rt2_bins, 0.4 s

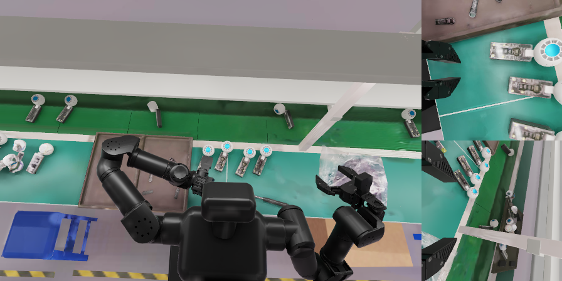R 265 -445 270, 73 34 -59, 40 -91 -2, 108. L 208 70 66, 1 0 -100, -25 -97 0, 31. Camera -33 44 1276, 39 0 -92, 3 -100 1

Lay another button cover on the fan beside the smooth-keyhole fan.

0 128 128 128 128 128 128 0 118 145 125 128 129 129 178
